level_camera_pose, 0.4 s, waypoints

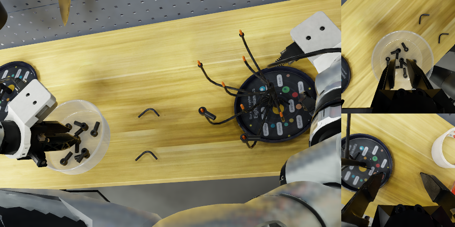R 4 681 352, -16 87 46, 89 -7 45, 82. L -410 664 322, 37 87 33, 68 -1 -74, 23. Camera 697, -30 85 43, 94 33 0
R501670338484587546589493545082 L398666330537587533568499426023

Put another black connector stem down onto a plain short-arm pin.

R501671337484588545589493545082 L398669330537587532567499426024
